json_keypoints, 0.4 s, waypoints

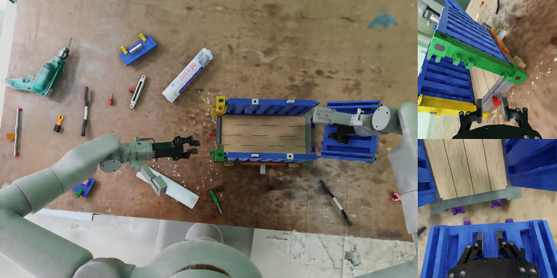R 474 -325 126, 3 22 -97, 100 0 3, 22. L 352 95 106, 26 -91 -33, -60 11 -79, 31. Camera 265 32 1150, 12 2 -99, 16 -99 0
{"right": {"points": [471.0, -351.6, 242.8, 453.4, -325.0, 125.2, 495.2, -324.9, 126.4]}, "left": {"points": [320.7, 203.5, 146.3, 337.0, 97.7, 86.3, 367.7, 91.9, 126.4]}}

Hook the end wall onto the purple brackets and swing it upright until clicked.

{"right": {"points": [465.2, -340.2, 235.5, 454.3, -317.2, 117.8, 474.3, -315.5, 118.0]}, "left": {"points": [320.0, 204.1, 145.9, 336.1, 98.4, 85.5, 367.2, 92.5, 126.3]}}
